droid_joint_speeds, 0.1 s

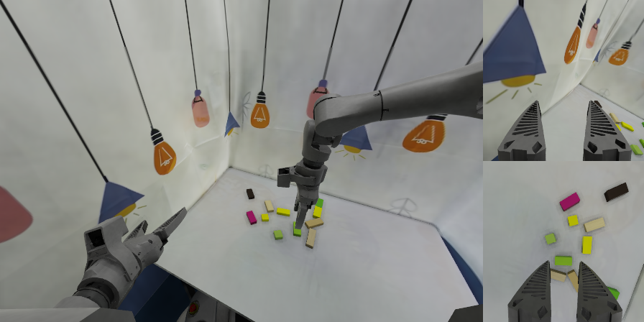R joints 38 -47 -119 -117 64 -68 28, 289 -185 73, 0 0 -100, 97 -22 0, 71. L joints 141 -17 -9 -167 -16 32 -12, 213 256 171, 93 -1 -38, 11 -95 30, 119. Base. Camera -117 24 588, 84 0 -55, -1 -100 -1

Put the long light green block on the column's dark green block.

[-0.04, -0.01, 0.00, 0.00, 0.07, 0.01, -0.19, 0.41, 0.00, 0.00, 0.00, 0.00, 0.00, 0.00, 0.00, 0.01, 0.000, 0.000, 0.00]
